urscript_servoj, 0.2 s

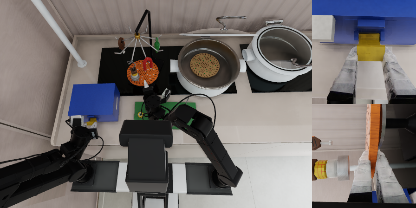R joints 53 132 -61 -72 -38 87, 411 42 121, 96 27 -11, -11 -5 -99, 9. L joints -41 58 -10 -8 34 -29, 199 289 100, 77 4 -64, 6 -100 1, 30. Camera 9 -31 844, 37 2 -93, 3 -100 -1
servoj([0.9337, 2.3050, -1.0697, -1.2531, -0.6681, 1.5120]) # right
rq_move(233) # right
servoj([-0.7103, 1.0204, -0.1672, -0.1321, 0.5999, -0.5022]) # left
rq_move(179) # left

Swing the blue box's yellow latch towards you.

servoj([0.9133, 2.3257, -1.1281, -1.2227, -0.6509, 1.5091]) # right
rq_move(255) # right
rq_move(194) # left
